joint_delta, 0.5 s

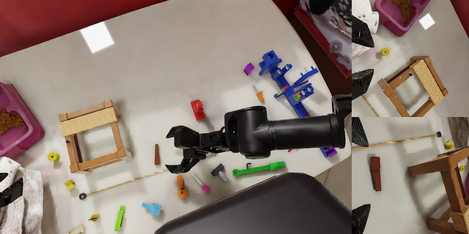R joints -32 -41 85 -102 -37 20 0, 277 35 39, 20 68 -70, 94 -34 -7, 92. L joints 45 52 45 -131 24 57 -48, 317 430 241, 41 -29 -86, -57 -82 0, 40. Camera 168 29 942, 23 -8 -97, -33 -94 0

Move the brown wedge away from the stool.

R500561513590526475528499 L500500500500500500500499
